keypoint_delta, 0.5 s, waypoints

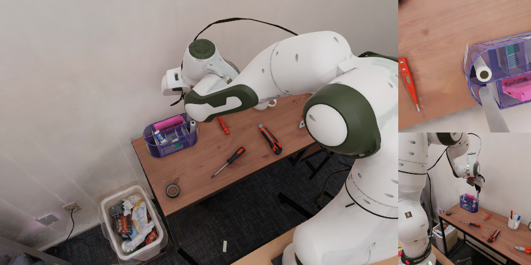R -33 821 654, -9 97 22, -99 -6 -14, 20. Camera 1031, 0 85 53, 100 0 0

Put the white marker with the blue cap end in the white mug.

R532424519480500494520502499
